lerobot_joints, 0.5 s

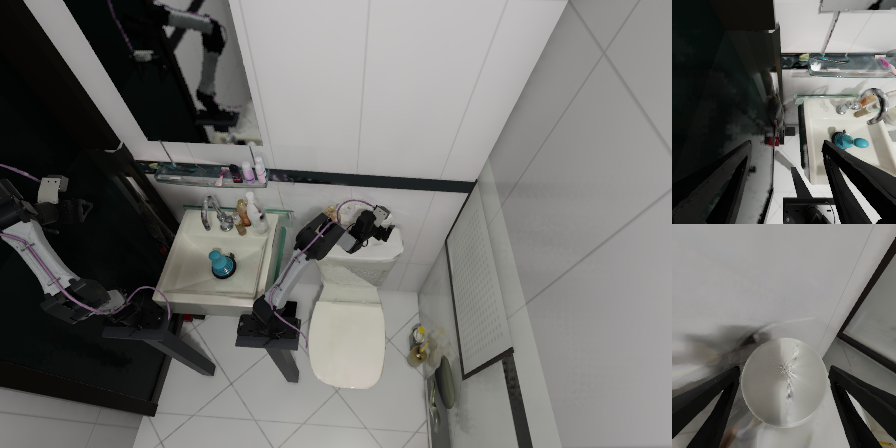R joints -40 144 80 41 0 0, 474 -626 130, 71 -59 -39, -64 -77 0, 89. L joints 46 63 91 -80 32 34, 217 324 494, 74 0 -67, 0 -100 0, 72. Camera -338 -482 1302, 56 4 -83, 7 -100 0
{"right_j1.pos": -40.1, "right_j2.pos": 144.0, "right_j3.pos": 80.1, "right_j4.pos": 41.0, "right_j5.pos": -0.3, "right_j6.pos": -0.3, "right_grip.pos": 99, "left_j1.pos": 45.7, "left_j2.pos": 62.9, "left_j3.pos": 90.7, "left_j4.pos": -80.4, "left_j5.pos": 32.3, "left_j6.pos": 34.4, "left_grip.pos": 80}

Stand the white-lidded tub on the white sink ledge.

{"right_j1.pos": -40.1, "right_j2.pos": 144.1, "right_j3.pos": 80.1, "right_j4.pos": 41.1, "right_j5.pos": -0.2, "right_j6.pos": -0.3, "right_grip.pos": 25, "left_j1.pos": 45.7, "left_j2.pos": 62.9, "left_j3.pos": 90.7, "left_j4.pos": -80.4, "left_j5.pos": 32.3, "left_j6.pos": 34.4, "left_grip.pos": 80}
